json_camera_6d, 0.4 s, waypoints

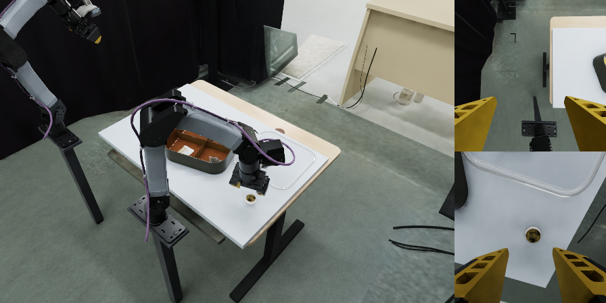R 73 118 1082, 7 56 83, 93 27 -26, 61. L -542 -455 1313, 30 38 87, 76 46 -47, 93. Camera 903, 0 -72 -69
{"right": {"position": [0.073, 0.118, 1.082], "rotation": [0.369, -0.786, 0.496, 0.926, 0.270, -0.262], "gripper": 0.061}, "left": {"position": [-0.542, -0.455, 1.313], "rotation": [0.578, -0.802, 0.152, 0.758, 0.457, -0.465], "gripper": 0.093}}

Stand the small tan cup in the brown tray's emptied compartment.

{"right": {"position": [0.077, 0.154, 1.115], "rotation": [0.374, -0.783, 0.498, 0.925, 0.275, -0.263], "gripper": 0.062}, "left": {"position": [-0.542, -0.455, 1.312], "rotation": [0.578, -0.802, 0.152, 0.758, 0.457, -0.466], "gripper": 0.093}}
